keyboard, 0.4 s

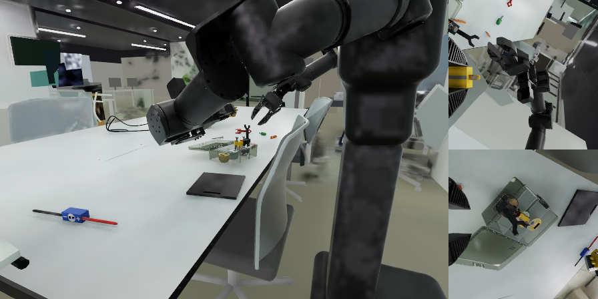R 139 172 1060, -61 59 -53, -77 -60 22, 27. L 16 105 813, 63 -4 78, 66 -51 -56, 24. Camera 297, 0 28 96, 100 1 0

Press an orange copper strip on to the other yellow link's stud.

R> a3 f12 s1 i4 e3 l7 L> a21 s41 x12
